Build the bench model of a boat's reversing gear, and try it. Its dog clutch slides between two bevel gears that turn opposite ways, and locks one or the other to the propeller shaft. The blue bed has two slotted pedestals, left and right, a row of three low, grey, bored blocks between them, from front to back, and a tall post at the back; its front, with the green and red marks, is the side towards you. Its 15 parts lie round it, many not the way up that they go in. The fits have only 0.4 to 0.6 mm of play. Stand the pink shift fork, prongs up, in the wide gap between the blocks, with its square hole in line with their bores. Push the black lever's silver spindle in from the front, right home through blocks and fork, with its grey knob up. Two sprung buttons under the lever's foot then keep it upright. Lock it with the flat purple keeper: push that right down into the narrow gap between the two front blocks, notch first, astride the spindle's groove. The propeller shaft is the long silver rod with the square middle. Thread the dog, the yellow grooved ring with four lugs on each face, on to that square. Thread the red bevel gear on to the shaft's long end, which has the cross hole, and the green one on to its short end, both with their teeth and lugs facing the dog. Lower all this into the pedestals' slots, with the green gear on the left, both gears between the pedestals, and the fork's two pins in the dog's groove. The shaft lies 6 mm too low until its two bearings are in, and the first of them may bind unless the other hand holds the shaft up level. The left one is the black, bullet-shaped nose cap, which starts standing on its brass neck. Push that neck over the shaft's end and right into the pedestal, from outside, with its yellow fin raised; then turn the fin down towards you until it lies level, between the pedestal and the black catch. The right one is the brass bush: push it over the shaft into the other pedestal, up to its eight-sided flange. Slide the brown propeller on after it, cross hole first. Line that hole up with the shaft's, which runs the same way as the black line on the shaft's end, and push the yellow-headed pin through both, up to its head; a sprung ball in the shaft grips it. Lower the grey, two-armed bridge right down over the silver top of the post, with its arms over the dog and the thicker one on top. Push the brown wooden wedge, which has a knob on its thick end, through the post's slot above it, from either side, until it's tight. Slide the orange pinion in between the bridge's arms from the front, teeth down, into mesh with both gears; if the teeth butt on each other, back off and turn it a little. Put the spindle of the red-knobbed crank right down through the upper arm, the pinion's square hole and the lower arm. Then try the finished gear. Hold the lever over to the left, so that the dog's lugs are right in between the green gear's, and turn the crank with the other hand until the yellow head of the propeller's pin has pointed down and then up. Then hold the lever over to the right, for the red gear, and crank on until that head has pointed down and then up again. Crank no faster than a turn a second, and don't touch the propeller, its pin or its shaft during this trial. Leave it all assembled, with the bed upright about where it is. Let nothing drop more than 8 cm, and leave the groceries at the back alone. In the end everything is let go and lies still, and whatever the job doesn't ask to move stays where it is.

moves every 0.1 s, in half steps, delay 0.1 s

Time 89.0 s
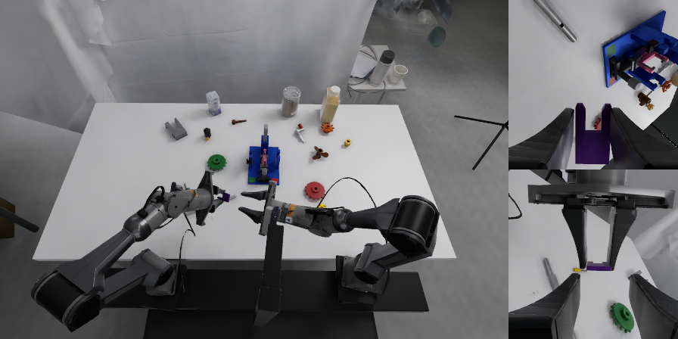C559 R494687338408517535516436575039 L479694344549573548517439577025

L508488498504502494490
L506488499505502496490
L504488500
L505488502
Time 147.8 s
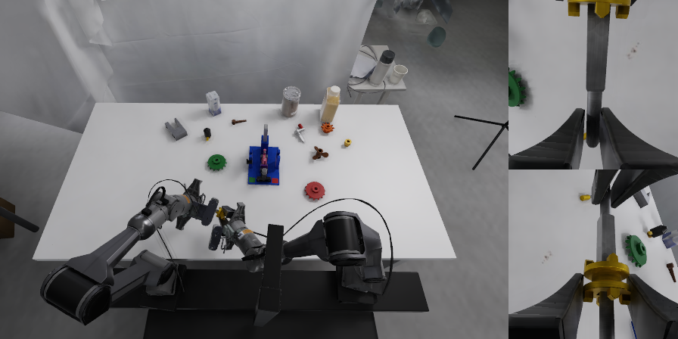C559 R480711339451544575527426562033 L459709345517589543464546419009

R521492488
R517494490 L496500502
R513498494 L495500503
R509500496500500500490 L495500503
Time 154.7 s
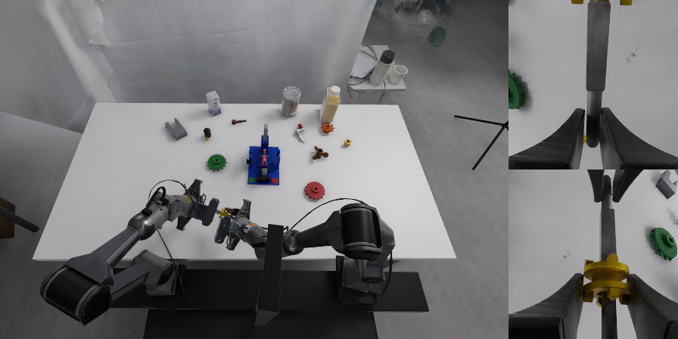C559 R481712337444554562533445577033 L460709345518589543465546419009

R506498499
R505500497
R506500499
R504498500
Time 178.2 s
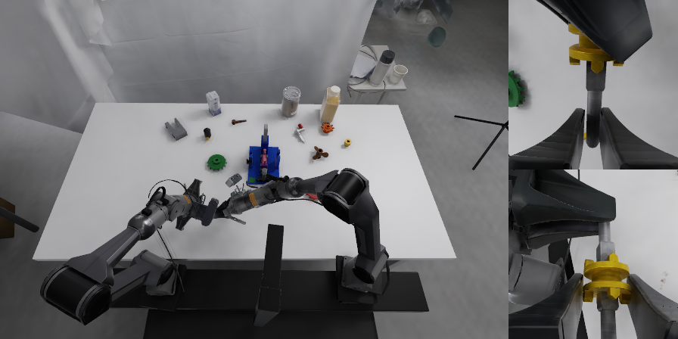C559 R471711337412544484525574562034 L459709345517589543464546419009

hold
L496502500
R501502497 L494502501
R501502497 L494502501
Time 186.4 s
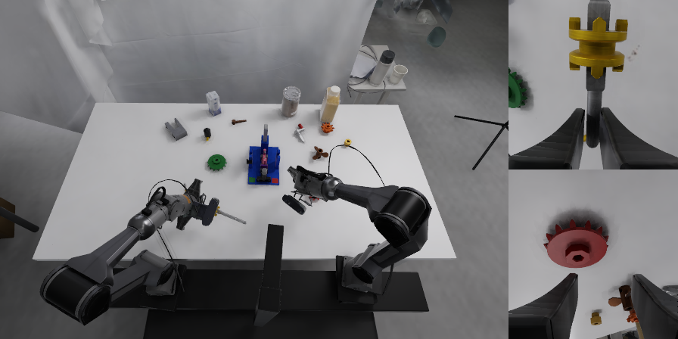C559 R554711366524586544424488564042 L460709345517589543465546419009

R519504485490496487500
R519504485490496487500
R519502485490496487500
R516502486493498490500
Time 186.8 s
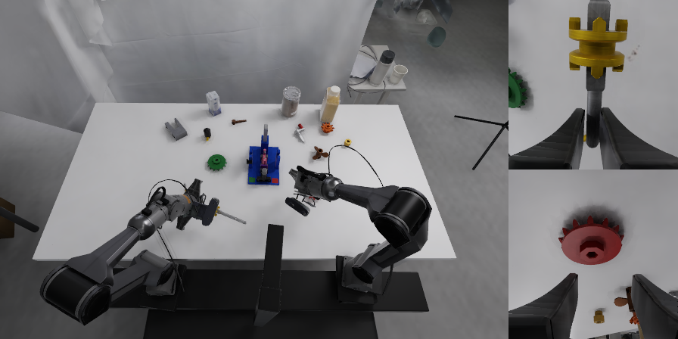C559 R557711364529586541421497562042 L460709345517589543465546419009

R509502491495500494500
R506504493
R505504496
R505504496
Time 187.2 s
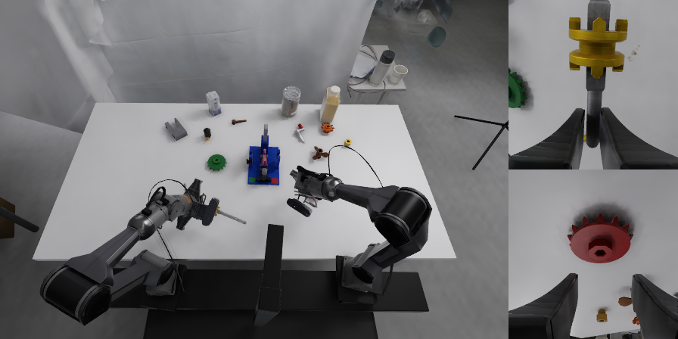C559 R558711364531586540421499561042 L460709345517589543465546419009

R505504496
R503504497
R503502497
hold
hold
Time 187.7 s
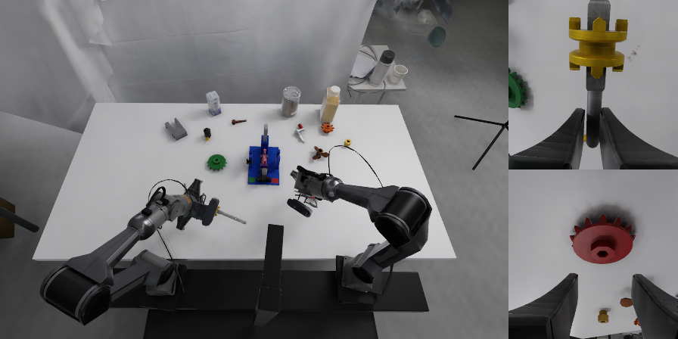C559 R558711363531586539421500562042 L460709345517589543465546419009

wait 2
R505518511
R509534520
R512550525
R513552527
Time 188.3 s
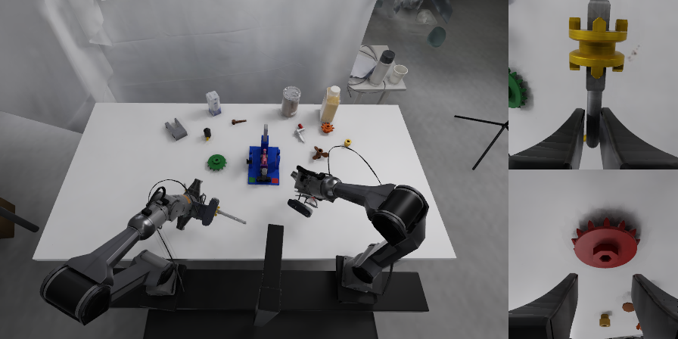C559 R559714364532587538421502562042 L460709345517589543465546419009

R512546525502498504500
R507530519
R503524516
R502522514
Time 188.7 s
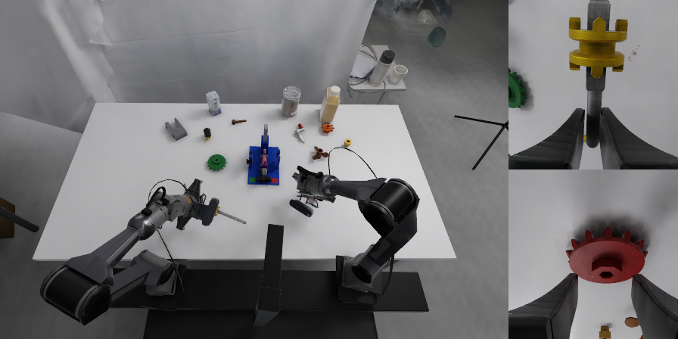C559 R561721367531587538421502562042 L460709345517589543465546419009

R504524514
R506522513
R505520511
R503518512
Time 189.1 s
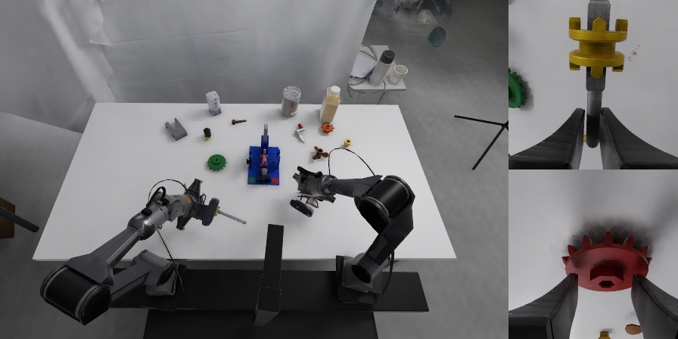C559 R562724368531587538421501561042 L460709345517589543465546419009

R501508506
R501500502
hold
hold
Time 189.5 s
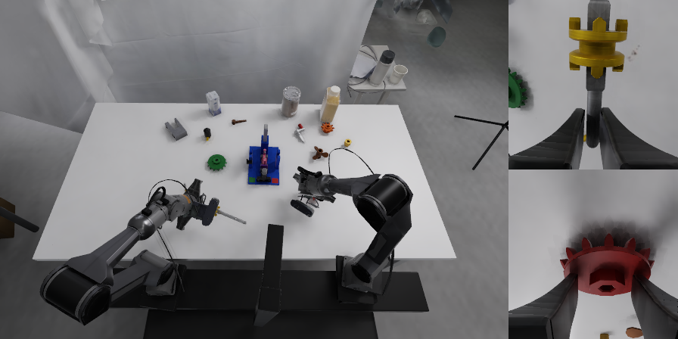C559 R563725369531587538421501561042 L460709345517589543465546419009

hold
hold
hold
hold
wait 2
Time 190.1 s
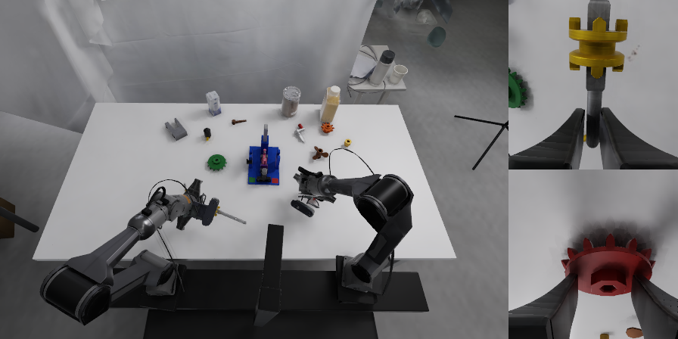C559 R563725369531587538421501561042 L460709345517589543465546419009

hold
R498500501500500500460
R498500501500500500460
R498500501500500500473
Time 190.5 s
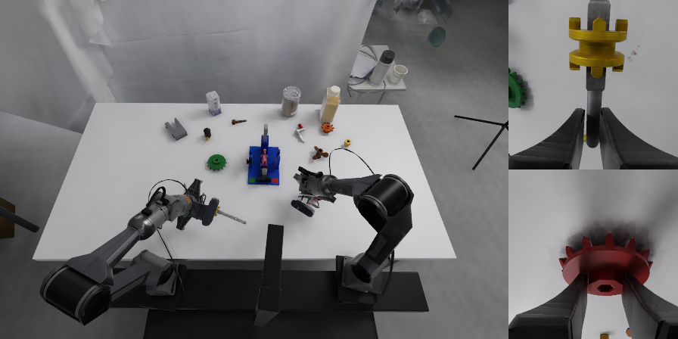C559 R563725369531587539421501561027 L460709345517589543465546419009

R498500501500500500474
R498500501500500500474
hold
R499482503
R498464505503502501490
R481452493503500507490
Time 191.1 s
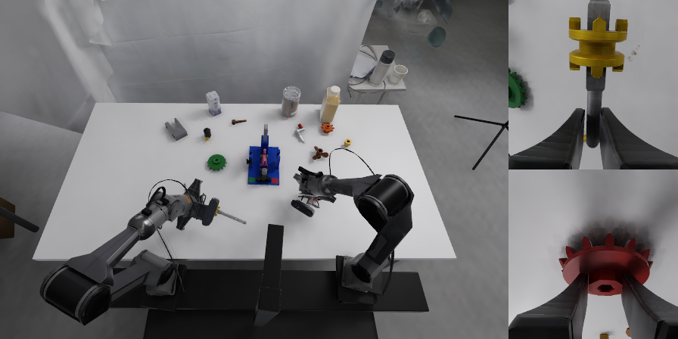C559 R563724369530587539421500561027 L460709345517589543465546419009

R465446481501500513490
R447466465498500521490
R434484453497500528490
R429496447498500529490
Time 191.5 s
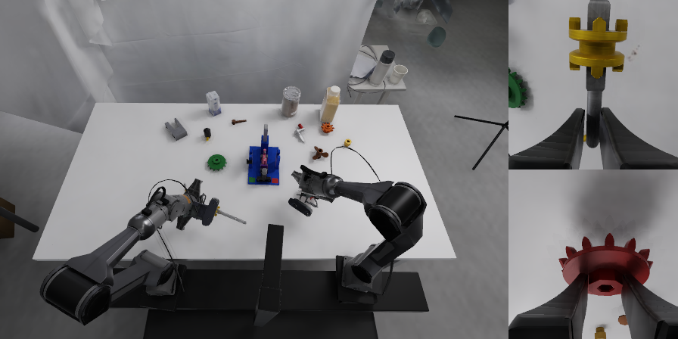C559 R556718365522589539421493561027 L460709345517589543465546419009

R427500441497500532490
R426500439496500535490
R429498440494502534490
R430498440492502535490
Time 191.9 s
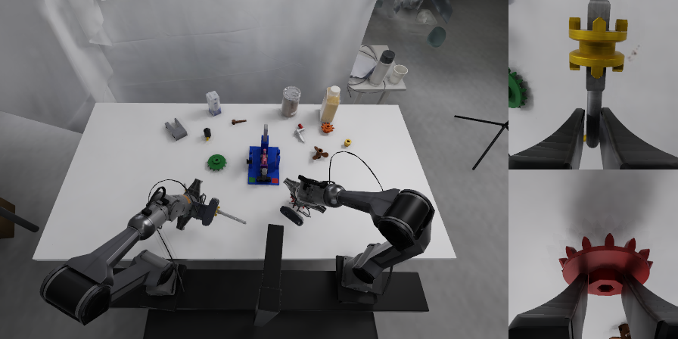C559 R546718357509592538423482561027 L460709345517589543465546419009

R429496438492502535490
R434496438492502535490
R433494436490504535490
R434492433488504536490
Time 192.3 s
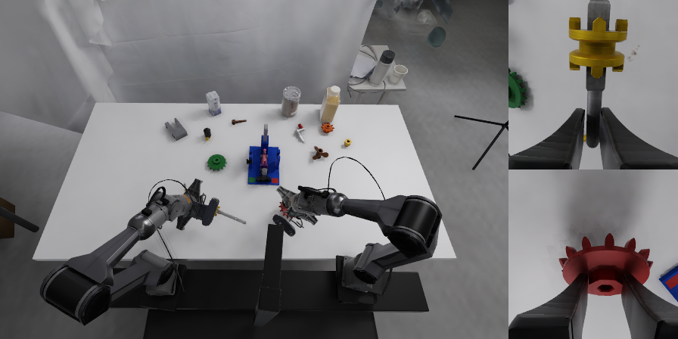C559 R535718345490594533428470563027 L460709345517589543465546419009

R438490438489504534490
R439488435487504534490
R439486434485506535490
R445488442486506533490
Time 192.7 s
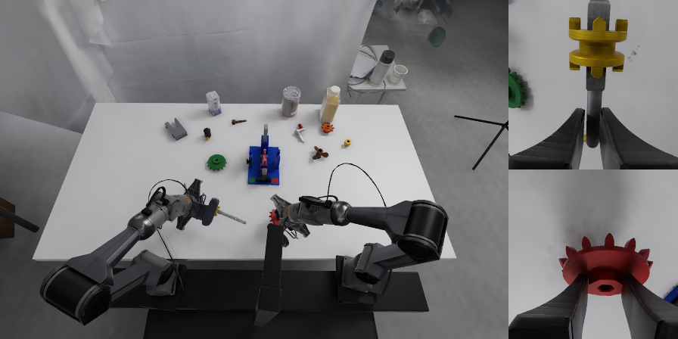C559 R526718335474593527435463566026 L460709345517589543465546419009

R446484439485506535490
R443482434484508538490
R453482445486506533490
R451478446483510534490
